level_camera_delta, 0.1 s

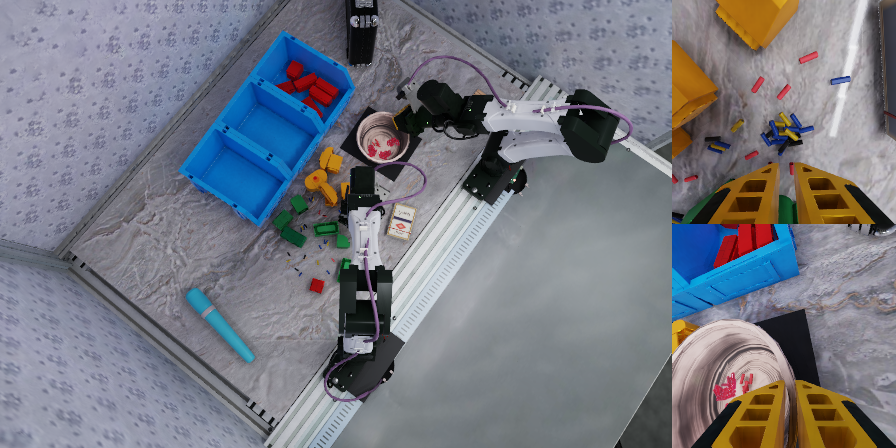R 169 1225 528, -65 72 26, 62 30 72, 6. L 66 1256 255, 1 100 7, 85 3 -53, 10. Camera 1290, 1 98 20, 100 -1 0

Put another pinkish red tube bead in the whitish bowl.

R500500500500500500495 L497506487495502501499
